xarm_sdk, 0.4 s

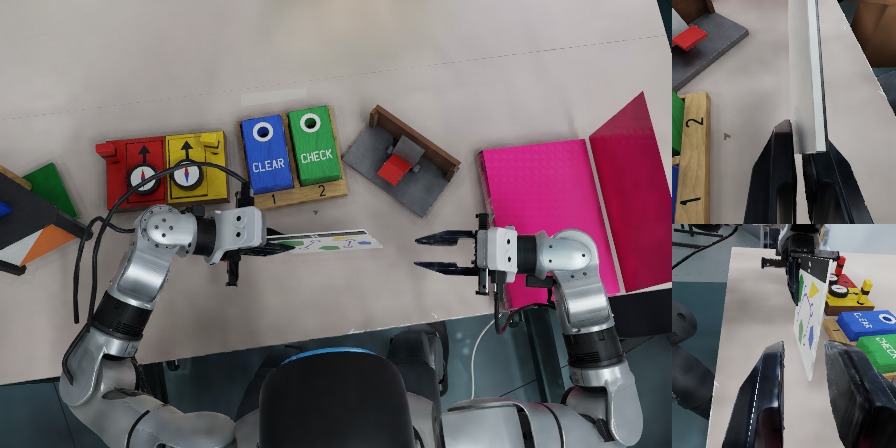R 211 -121 152, 16 97 -18, 98 -14 10, 22. L 250 47 91, -7 -87 -49, -100 8 0, 3. Camera 81 0 921, 22 -2 -97, -10 -100 0
right.set_servo_cartesian([210.7, -120.6, 151.8, 150.8, -78.2, 110.5])
right.set_gripper_position(221)
left.set_servo_cartesian([249.8, 47.0, 91.0, 179.8, -60.8, -94.7])
left.set_gripper_position(31)

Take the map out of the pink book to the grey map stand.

right.set_servo_cartesian([215.7, -111.2, 149.3, 143.0, -72.7, 116.5])
right.set_gripper_position(231)
left.set_servo_cartesian([251.4, 48.1, 91.0, 191.4, -48.6, -105.9])
left.set_gripper_position(0)
